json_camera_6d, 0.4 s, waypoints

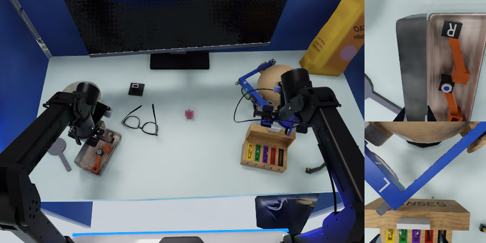R 282 7 787, 6 20 98, 98 17 -9, 53. L -296 60 849, -16 41 90, 92 40 -1, 17. Camera 864, 0 -46 -89
{"right": {"position": [0.282, 0.007, 0.787], "rotation": [0.188, -0.964, 0.189, 0.981, 0.174, -0.091], "gripper": 0.053}, "left": {"position": [-0.296, 0.060, 0.849], "rotation": [0.364, -0.822, 0.438, 0.917, 0.399, -0.012], "gripper": 0.017}}

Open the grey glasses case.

{"right": {"position": [0.282, 0.007, 0.787], "rotation": [0.190, -0.963, 0.189, 0.980, 0.175, -0.091], "gripper": 0.054}, "left": {"position": [-0.303, 0.058, 0.852], "rotation": [0.380, -0.818, 0.431, 0.925, 0.336, -0.178], "gripper": 0.012}}
